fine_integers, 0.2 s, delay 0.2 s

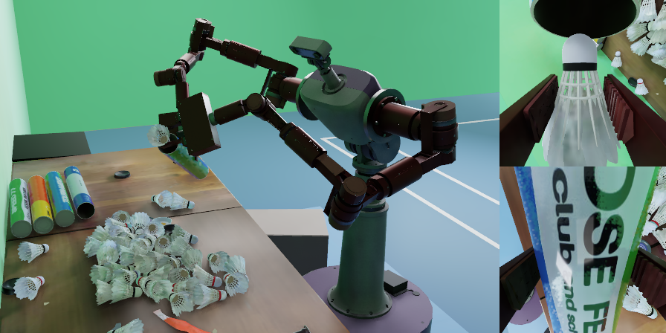R 623 -238 221, 25 49 -83, 76 -63 -14, 65. L 769 -90 354, 63 -66 -40, 11 59 -80, 38. Base. Camera 1462 1358 845, -53 -77 -34, -82 57 0
62285,-23850,22056,-24696,-11011,-6321,6542,76862,-8994,35372,-2814,21810,-11550,3819,0,0,0

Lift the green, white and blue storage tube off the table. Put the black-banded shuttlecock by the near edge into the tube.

62289,-23857,22056,-24699,-11010,-6323,5863,75517,-10547,33820,-2766,21781,-11504,7830,-5,2,-7
